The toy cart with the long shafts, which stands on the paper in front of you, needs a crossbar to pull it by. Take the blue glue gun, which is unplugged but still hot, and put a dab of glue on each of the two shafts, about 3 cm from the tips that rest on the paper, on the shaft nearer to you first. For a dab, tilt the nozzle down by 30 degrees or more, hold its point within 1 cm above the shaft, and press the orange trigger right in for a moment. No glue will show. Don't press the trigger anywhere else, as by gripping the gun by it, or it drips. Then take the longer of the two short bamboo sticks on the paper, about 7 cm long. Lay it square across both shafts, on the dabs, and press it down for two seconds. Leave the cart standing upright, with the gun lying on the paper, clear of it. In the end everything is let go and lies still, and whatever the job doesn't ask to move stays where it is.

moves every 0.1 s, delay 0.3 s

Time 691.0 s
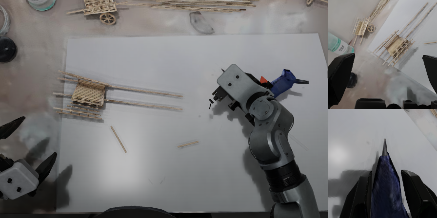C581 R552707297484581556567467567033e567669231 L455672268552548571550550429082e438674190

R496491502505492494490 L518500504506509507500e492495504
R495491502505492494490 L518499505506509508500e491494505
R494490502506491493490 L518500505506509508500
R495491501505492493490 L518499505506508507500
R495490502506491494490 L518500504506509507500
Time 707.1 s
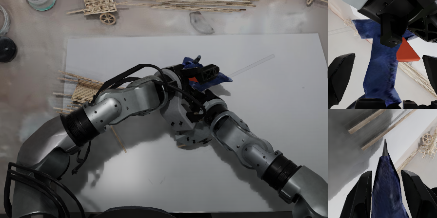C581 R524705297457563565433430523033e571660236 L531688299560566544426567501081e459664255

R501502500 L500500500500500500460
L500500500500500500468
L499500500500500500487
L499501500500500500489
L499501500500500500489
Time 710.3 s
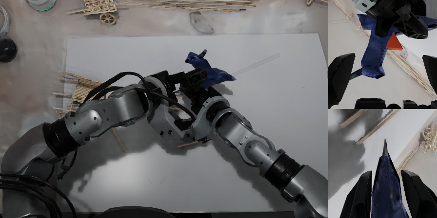C581 R525703298458565564437429531033e572659235 L524681294561565545430571492081e451666252

R506498499495506504490 L487494493496493493500
R507498499494507504490 L485494492495492493500
R507498498494507504490 L486493491495492492500
R507499498494507504490 L486493492495493492500
R508499498494507504490 L485495492495493493500
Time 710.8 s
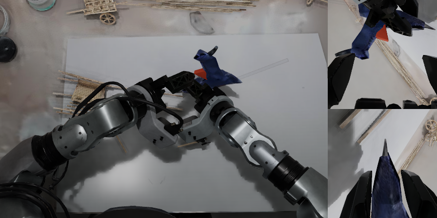C581 R527702297460567562445428543033e573658234 L519679291563562547440577479081e447670247

R507499498495507505490 L485495492496493493500
R508498498495507504490 L485495492496493493500
R506498498496505503490 L488496494497495495500
R507498498496505503490 L488497494496495495500
R507500498495505504490 L487498493496495495500
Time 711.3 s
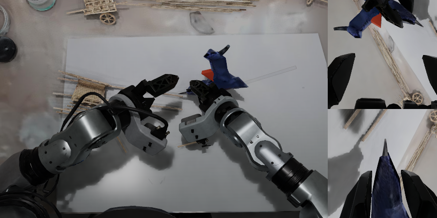C581 R530702295462570560455429555033e574658233 L511676288564559550452581466081e442673241

R508500497494506504490 L484498492495494494500
R508500497494506504490 L484497492496494494500
R509500497495505503490 L486497493496494494500
R508499498496505503490 L487497493496494495500
R508499497495505503490 L486497493496494495500
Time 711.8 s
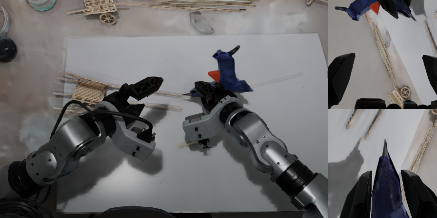C581 R533702294462572558463431562033e575657232 L506675287564557552461582458081e439674237

R508500496495506504490 L484499492496494495500
R509500496495506504490 L484499492496494494500
R508500497495506504490 L485498493496494494500e497506482
R508500497495505503490 L485497493497494494500e499506482
R509501497495505504490 L484498492496494495500
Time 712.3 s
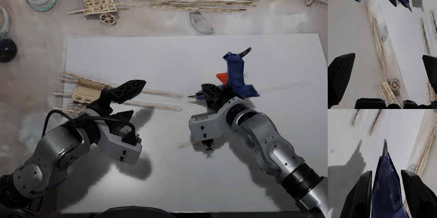C581 R536702293462574555471434569033e576656230 L499674284563555554472582450081e436675230

R510501496494506503490 L484499492496495495500
R510501496494506504490 L485499492496495495500
R509500496495506504490 L484500492496494495500
R510501496495506504490 L485499492496494495500
R510501496495505504490 L484499492496494495500
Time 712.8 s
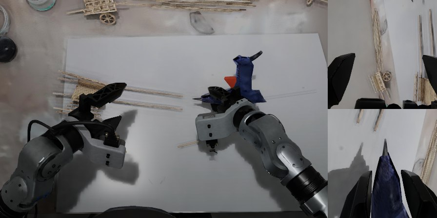C581 R539703291462577552481439577033e577655228 L491673282562553558486580442081e435677222

R510501496494505504490 L485500492496495495500
R510501496494505504490 L485500491495495495500
R510501496494506504490 L486500491496495495500e505505483
R510502496494506504490 L485500491496495494500e506506483
R510502495494506504490 L484501491495494495500
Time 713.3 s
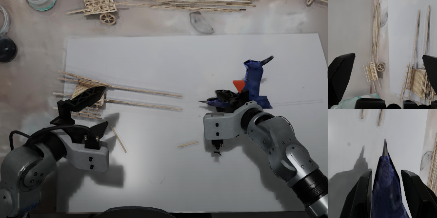C581 R542703289461578549490443582033e578654227 L484672281561551561497578437081e434678216

R510502495495506504490 L485501491495495496500
R511502495495506504490 L485501490495495495500
R510502496495505504490 L486502491495495495500
R510502496494505504490 L486502491495495495500
R510503496494506504490 L486502491495495495500
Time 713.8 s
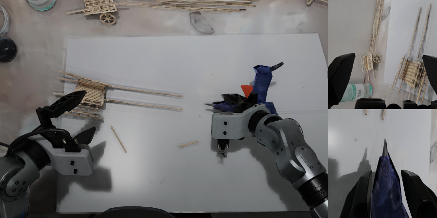C581 R546704286460579546500450587033e579653225 L477671278559550564509574433081e436680210

R511503495494506504490 L485503490494494494500
R511503495494506504490 L485503490494494495500
R510502496494506504490 L487503491495495495500
R509503496494506505490 L488503490495495495500
R510503495494506505490 L487503490494494495500
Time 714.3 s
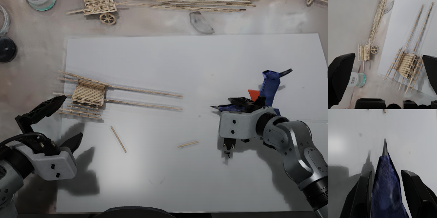C581 R549706284459581543509457590033e580653224 L469671276557548566522569431081e437680204

R511504495494506505490 L486503490493494495500
R510503495494506505490 L486503490493494494500
R509503496495506504490 L489504491495495495500
R508504495494506505490 L489504491494494495500e499494485
R508505496494506505490 L488505491494494495500e497492485
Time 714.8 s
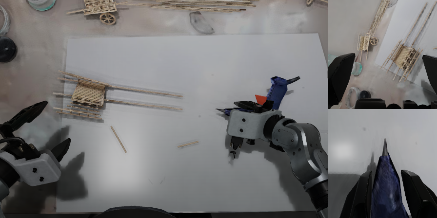C581 R552707282456581539519466592033e580653222 L462671274555548569534562430081e438680200

R509506496493507506490 L487504490493494494500
R508505495494506506490 L488503491494494494500
R507504496495505505490 L489504492495495495500
R506504496495505504490 L491505492494495495500
R505505497495505504490 L491505492494495496500e498492488
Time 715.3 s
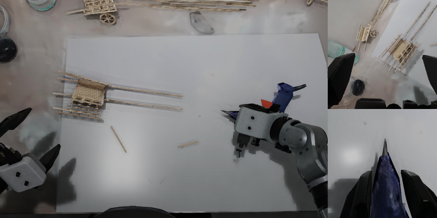C581 R555709280453581536530477592033e580654222 L456671271552547572547554430081e439679196

R505505497495505504490 L492505492494495496500e496491488
R506506497495505504490 L493504493495496496500
R506505497495505504490 L494503494496496496500
R505504497496505503490 L494504494495497497500
R504503497497504503490 L494505493495497497500
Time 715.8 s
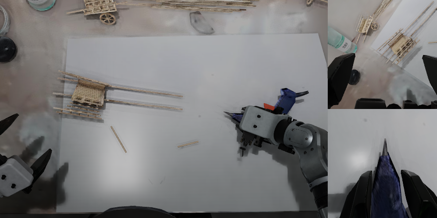C581 R556711279450580534536484592033e579655222 L452671269549548573555548431081e439677193

R504503498497503502490 L496505494495498498500
R504504498497503502490 L496505494496498498500e498492490
R503504498497503503490 L497506494495498498500e497491490
R502503498497503503490 L496505495496498498500
R503503498497503503490 L497503495497498498500
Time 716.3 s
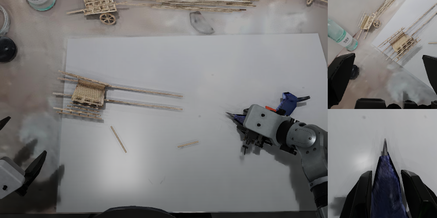C581 R557713278449579533542490590033e579656222 L449671268548548574560543433081e439677192

R503503499497503502490 L496504495496497498500
R503503499497503502490 L496505494495497498500
R502503499498503502490 L497505494496498498500
R503503498497503502490 L497505494496498498500
R502503498497503503490 L497505494496498498500e497490490
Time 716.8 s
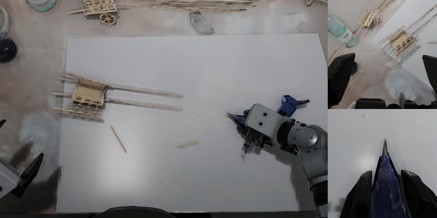C581 R558714278447579532545494589033e578657222 L447671267547548575564540434081e438675190

R503504498497503503490 L497505494495498498500e496489490
R503503499497503503490 L497504495496498498500
R503503499498503502490 L497503496497498498500
R502501499 L497504496496498499500
R502501499 L498505496496499499500
